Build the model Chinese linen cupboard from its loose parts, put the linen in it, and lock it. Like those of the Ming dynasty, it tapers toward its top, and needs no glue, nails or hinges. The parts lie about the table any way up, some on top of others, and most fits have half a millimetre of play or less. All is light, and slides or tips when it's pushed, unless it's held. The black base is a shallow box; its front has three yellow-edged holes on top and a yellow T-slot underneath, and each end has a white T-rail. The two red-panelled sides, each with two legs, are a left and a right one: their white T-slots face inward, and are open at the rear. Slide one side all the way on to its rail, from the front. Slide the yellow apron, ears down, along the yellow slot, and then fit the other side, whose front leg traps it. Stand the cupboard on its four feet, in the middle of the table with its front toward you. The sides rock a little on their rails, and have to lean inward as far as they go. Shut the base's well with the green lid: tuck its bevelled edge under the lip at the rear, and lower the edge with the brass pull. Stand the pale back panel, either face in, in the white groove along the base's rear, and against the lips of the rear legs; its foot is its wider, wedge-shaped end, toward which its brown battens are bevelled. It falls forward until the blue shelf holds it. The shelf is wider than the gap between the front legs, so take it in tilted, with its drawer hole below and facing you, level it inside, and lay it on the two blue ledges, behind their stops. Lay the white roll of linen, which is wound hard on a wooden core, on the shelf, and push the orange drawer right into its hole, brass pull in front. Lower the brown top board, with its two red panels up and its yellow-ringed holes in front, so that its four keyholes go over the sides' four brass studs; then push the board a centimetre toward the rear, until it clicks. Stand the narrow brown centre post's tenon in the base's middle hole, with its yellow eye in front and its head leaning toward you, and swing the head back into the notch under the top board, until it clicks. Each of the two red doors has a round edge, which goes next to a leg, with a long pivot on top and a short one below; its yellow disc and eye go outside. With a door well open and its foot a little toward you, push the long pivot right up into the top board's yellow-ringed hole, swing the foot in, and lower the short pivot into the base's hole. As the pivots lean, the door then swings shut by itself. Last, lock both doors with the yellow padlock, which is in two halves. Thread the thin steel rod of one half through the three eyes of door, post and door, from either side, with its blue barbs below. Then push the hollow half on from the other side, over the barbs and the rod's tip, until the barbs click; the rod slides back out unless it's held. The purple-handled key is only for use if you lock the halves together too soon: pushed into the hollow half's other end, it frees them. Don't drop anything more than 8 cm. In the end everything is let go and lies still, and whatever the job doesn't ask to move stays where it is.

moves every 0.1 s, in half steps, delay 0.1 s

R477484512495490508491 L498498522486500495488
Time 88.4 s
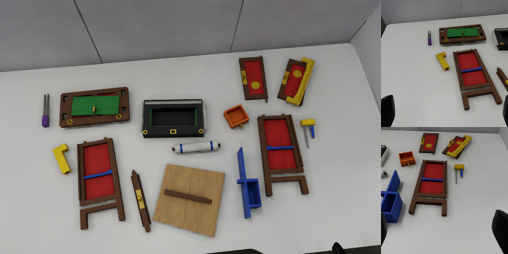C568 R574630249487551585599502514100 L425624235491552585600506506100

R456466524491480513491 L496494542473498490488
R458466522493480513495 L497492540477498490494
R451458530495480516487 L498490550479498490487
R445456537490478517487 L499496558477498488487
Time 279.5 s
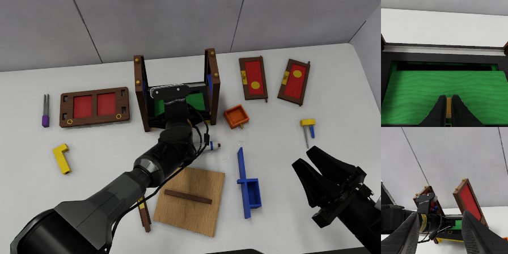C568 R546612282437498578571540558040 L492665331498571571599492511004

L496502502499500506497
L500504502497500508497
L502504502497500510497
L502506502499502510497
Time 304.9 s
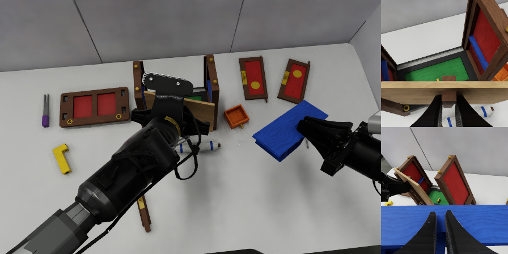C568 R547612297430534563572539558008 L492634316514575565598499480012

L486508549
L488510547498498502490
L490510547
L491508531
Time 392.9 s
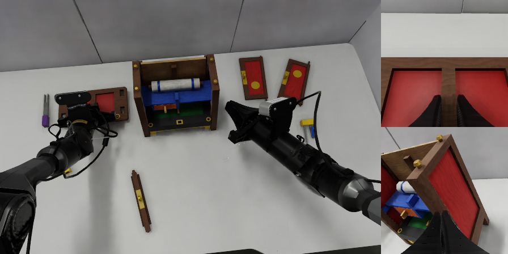C568 R520642319437527573576542550000 L430682340490564576599500513014

R476560478495500492500 L504462496
R478562480495500492500 L502450496500504498490
R475568482493500487500 L503440494500508496490
R472578480491500485500 L503432490499510494490
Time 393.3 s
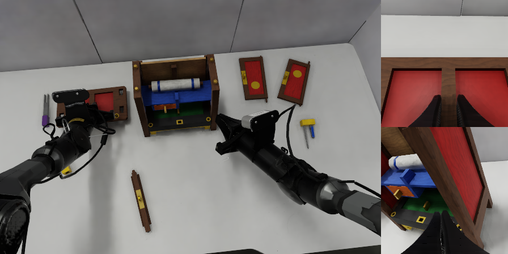C568 R516651317438532572578540549000 L430679339490566575599500513014

R468568493491500487500 L503418484497512492490
R465552511493500491500 L506410478495516492490
R462538523497500494500 L508406475495518492490
R466526525 L508406475493516493490
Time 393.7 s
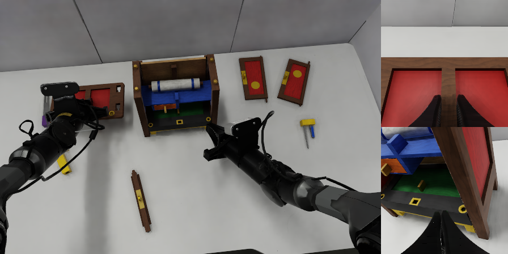C568 R510663316441539571580536547000 L431667336499568573600495506014

R470520526496498498500 L510404473492514497490
R472514526 L508402473490512503490
R479510516 L501424484494506505490
R483504513 L503418490497504508490
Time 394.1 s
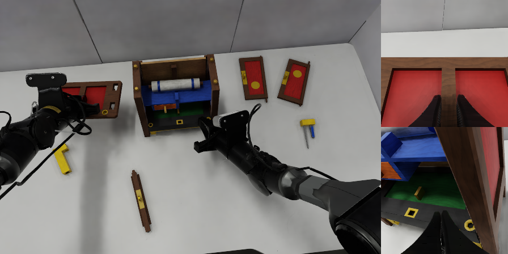C568 R505666322442540571581535547000 L431654332505572569600493500014

R483500515500500500500 L509412491499502508490
R480496518 L513398491499502510490
R485498511 L512416495501502508490
R492500503 L514416497503500508490
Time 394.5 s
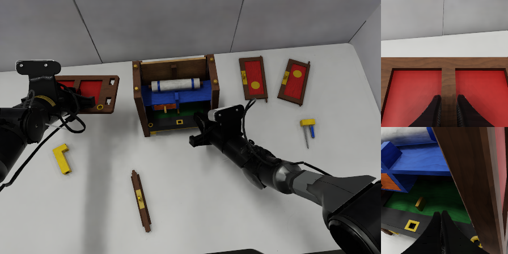C568 R503665325442540571581536547000 L432643330503575567600497499014

R496504498 L518412498505498508490
R496504496 L522396498507496511490
R496504496 L516416499507498509490
R498504496 L522416498509496507490
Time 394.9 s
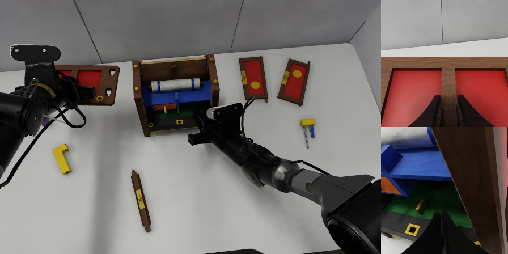C568 R502665326442540571581536546000 L434634330499575566600501500014

R498504496 L528414498510496505490
L538402499512494505490
L526420498512496503490
L534424497512496501490
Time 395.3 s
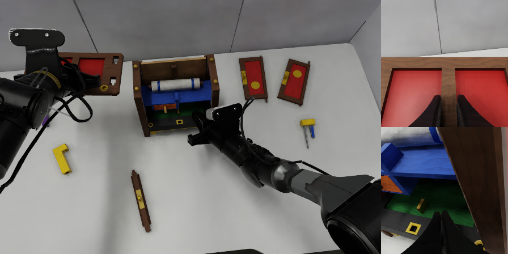C568 R502666325442540571581536547000 L439624331495573568600504502014

L543424496512494501490
L556414497512494501490
L567420496512494499490
L571434494512496497490
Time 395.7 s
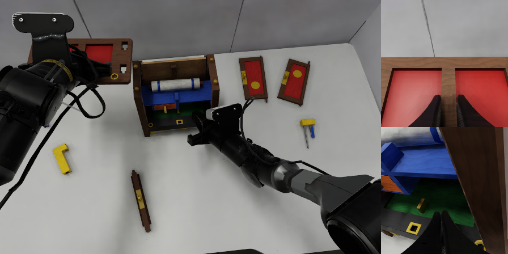C568 R502666325442540571581536547000 L447612331493568573600504505014

L575446492510496497490
L549462494506496497490
L553472492506496497490
L561476489506496497490
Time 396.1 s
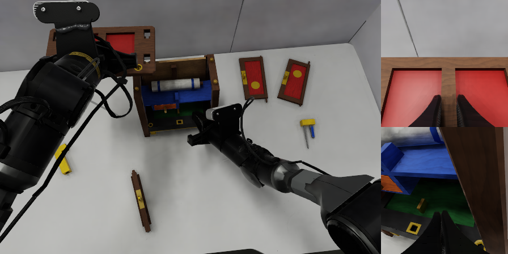C568 R502666325442540571581536547000 L459605331494565576600502506014

L577478487506496497490
L555478491504498496490
L553488489504496496490
L559498487504496498490
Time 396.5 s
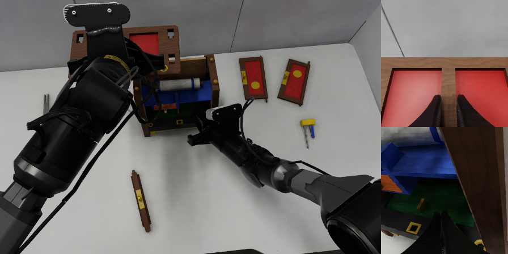C568 R502666325442540571581536547000 L470604329495564576600499507014

L576506484504496496490
L555502489
L549510490504496500490
L547520490502494502490
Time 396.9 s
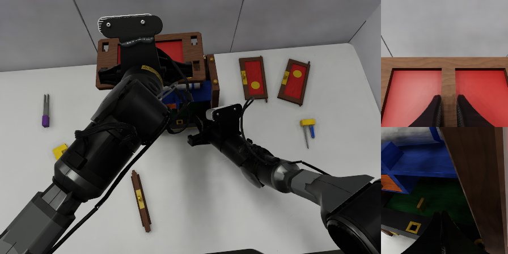C568 R502666325442540570581536547000 L481607327496564576600497508014

L555528489502494502490
L550540498
L538542507504496502490
L523530512504496502490
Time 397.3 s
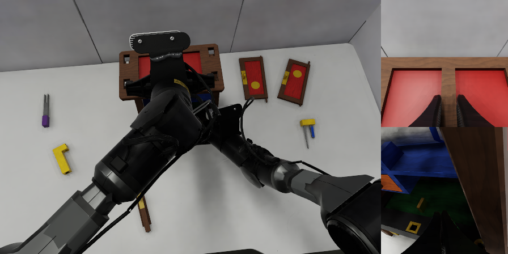C568 R502666325442540570581536547000 L489614326494565576600498509014

L510518519
L504510524
L500502528506500501490
L496496528506500501490
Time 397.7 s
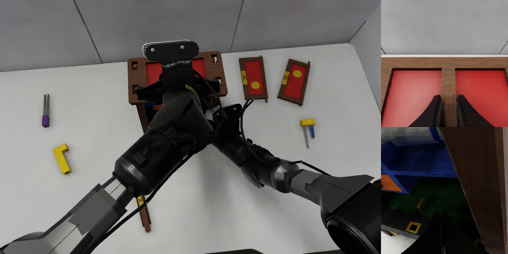C568 R502666325442540570581536547000 L492622328492566574599500511014

L494488520506500501490
L495488516508500499490
L497490510508500499490
L499496510506500501490
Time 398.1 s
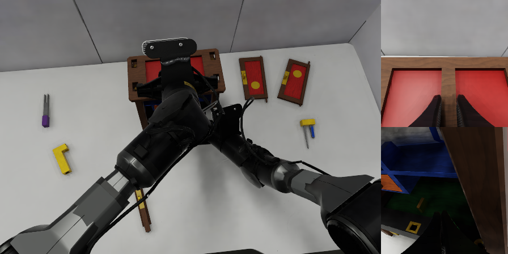C568 R502666325442540570581536547000 L491624331491566575599500512014

L495500508
L495502510
L495498508506500501490
L495492508506500501490
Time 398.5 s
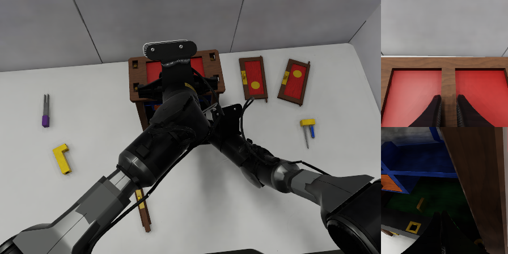C568 R502666325442540570581536547000 L491626331491566575599500512014

L497488506
L497484506
L498486504
L498484504
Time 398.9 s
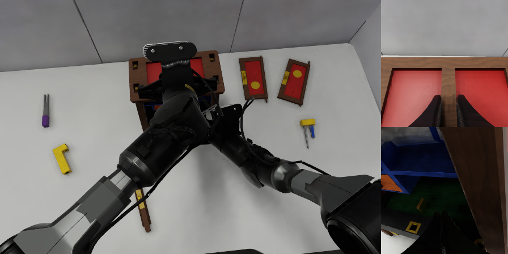C568 R502666325442540570581536547000 L491627332491565575599500512014

L498486504
L498490502
L498492502
L500492500
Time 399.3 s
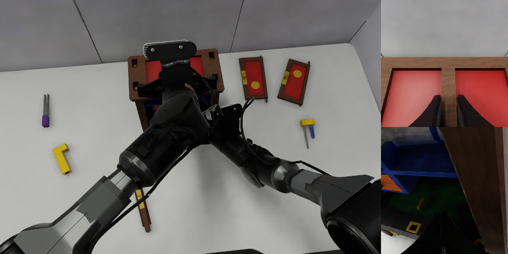C568 R502666325442540570581536547000 L491626332491564576599500512014

L498494500
L498494500
L498494500
L498494500
L498494500
L500496500
L500498498
hold
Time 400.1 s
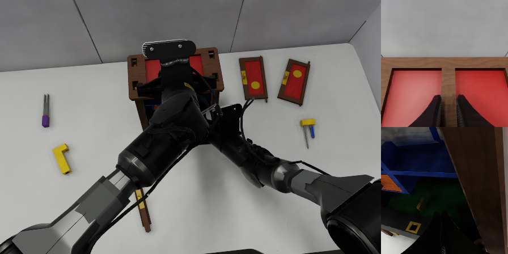C568 R502666325442540570581536547000 L490626332491564576599500512014

hold
hold
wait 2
L504496496502502500490
L507490493502502498490
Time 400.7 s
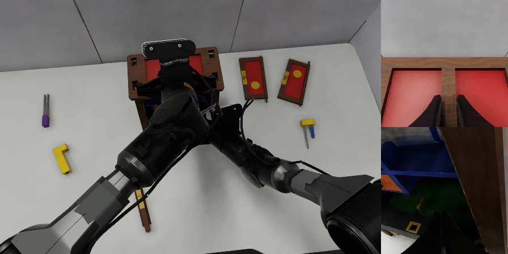C568 R502666325442540570581536547000 L490625332491564577599499512014

L509492493
L511498493
L508506495
L508510495
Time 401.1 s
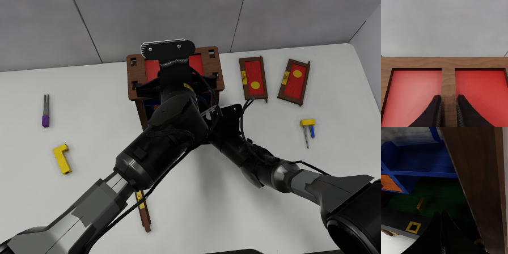C568 R502666325442540570581536547000 L490624331492563577599499512014

L508514497
L508516499500502502490
L508518499
L508514501
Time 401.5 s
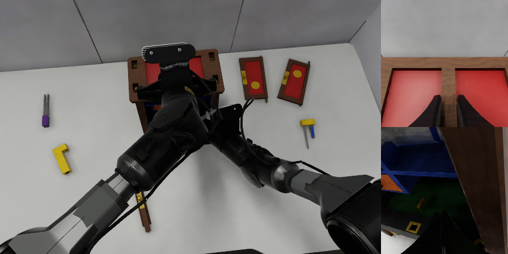C568 R502666325442540570581536547000 L491626331492563577599499512014

L508516499
L508518501
L504520502
L502520504
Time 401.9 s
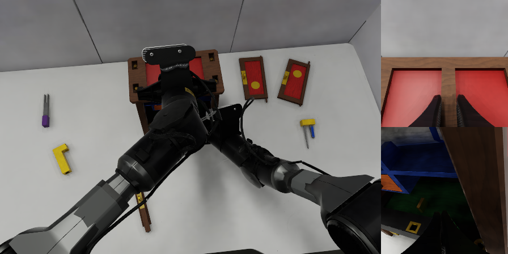C568 R502666325442540570581536547000 L491627331492563577599499512014

L500520504
L500520504
L498518504
L500516502
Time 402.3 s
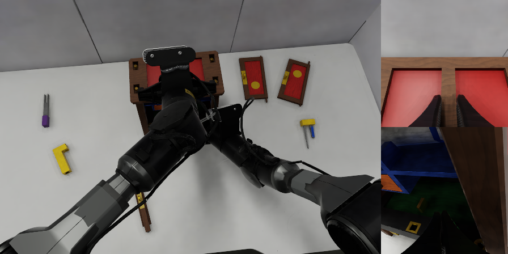C568 R502666325442540570581536547000 L491628331492563578599499511014

L500514502
L500512502
L500512502
L500512502
L500512502
L502510502
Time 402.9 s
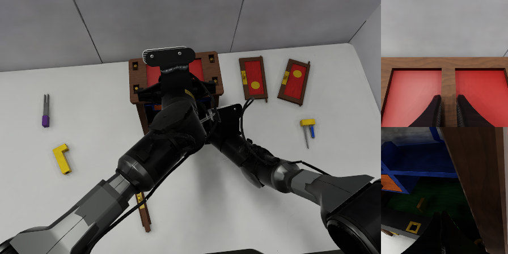C568 R502666325442540570581536547000 L491628332492563578599499511014

L502508500
L500506500
hold
hold
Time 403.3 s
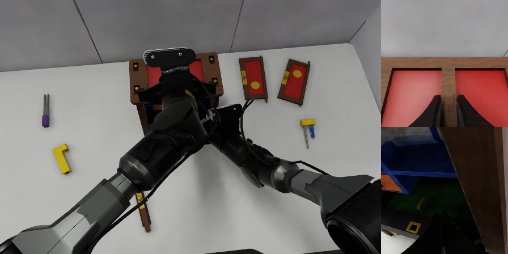C568 R502666325442540570581536547000 L491629332492563577599499511014

R502504504502500502500 L500502500500498500514
R503510508504498502500 L500502500500498500509
R508520503500498500500 L500502500500498500506
R510526495496498498500
R511524493494500496500
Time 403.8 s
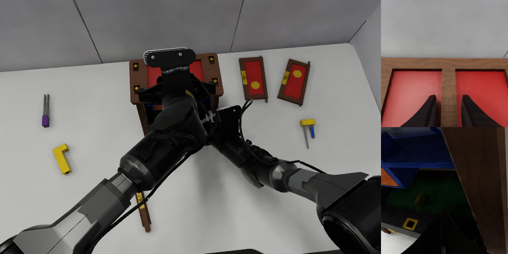C568 R502668325441540570581536547000 L491630332492563577599499511022

R511522493494500496500
R511526491495500494500 L502482482498500502500
R513532489493500493500 L503466466
R515536485491500491500 L508464451502500500500
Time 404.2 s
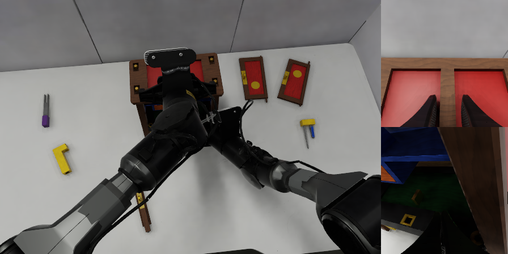C568 R502669325441541570581536547000 L491630332492563578599499511022

R515542483489500489500 L509468441506502497500
R518548481487498487500 L505488438514500499500
R520554478485498487500 L501500442520500500500
R520554480485500487500 L503506444528500500500
